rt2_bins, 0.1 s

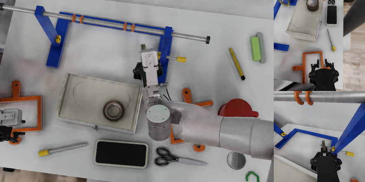R 500 35 72, 84 23 -50, 27 -96 2, 12. L 246 383 52, 11 -49 -86, -98 -19 -2, 28. Camera 129 14 1100, 25 3 -97, 13 -99 0

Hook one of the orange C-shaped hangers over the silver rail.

0 128 126 129 128 127 128 255 128 128 128 128 128 128 152
